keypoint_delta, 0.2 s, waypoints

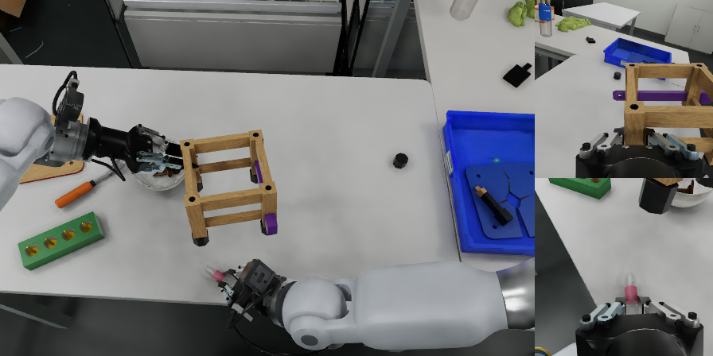R -91 871 217, -54 77 35, 55 1 84, 17. L -139 707 396, 86 51 5, 18 -21 -96, 24. Camera 896, 0 89 45, 100 0 0

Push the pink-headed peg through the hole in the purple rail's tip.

R533489495500488525481486497 L500501500496504522505494476
